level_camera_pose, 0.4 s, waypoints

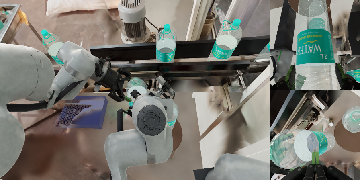R -22 669 329, -8 82 56, 66 46 -59, 0. L -67 699 386, 70 69 -19, 25 1 97, 86. Camera 860, -7 87 49, 100 8 0
R495667332492582556566546441000 L483675346570569481525501597086

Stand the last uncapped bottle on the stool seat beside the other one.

R495687325497575566568550447000 L494689330576560475531501595046
